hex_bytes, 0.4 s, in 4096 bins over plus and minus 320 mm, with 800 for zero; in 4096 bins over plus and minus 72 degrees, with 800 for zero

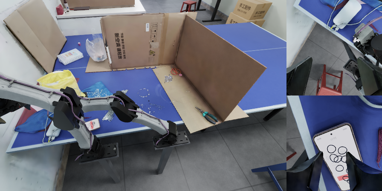R -400 761 405, -44 90 -2, -2 1 100, 44. L -526 463 315, -38 84 39, 71 -1 71, 87. Camera 793, 0 75 67, 100 0 0

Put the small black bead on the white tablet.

85E8027767F28527FE9D9800800800800800800000
